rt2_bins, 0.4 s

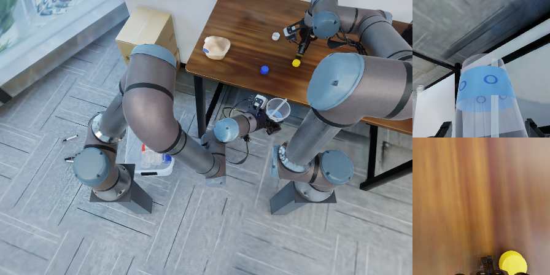R 502 -369 17, -1 0 -100, -91 42 1, 0. L 261 -260 -60, 49 -73 -47, 85 51 10, 82. Camera -265 17 834, 42 1 -91, 0 -100 -1

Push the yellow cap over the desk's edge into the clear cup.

0 101 140 128 128 128 128 254 128 128 128 128 128 128 19
